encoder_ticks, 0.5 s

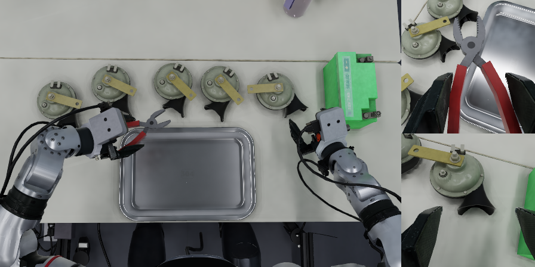R joints -51 -95 71 -9 93 4 1, 330 -242 83, 79 26 -56, 30 -95 -1, 71. L joints -53 77 -32 -9 -53 41 -56, 293 119 146, 24 -72 -65, -94 -33 3, 52. Camera 150 0 915, 18 -1 -98, -2 -100 1
1469,966,2859,1940,3105,2096,2058,71,1440,2923,1687,1950,1450,2516,1411,52

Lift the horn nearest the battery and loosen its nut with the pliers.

1462,976,2854,1936,3099,2096,2055,70,1439,2938,1696,1964,1451,2509,1403,48
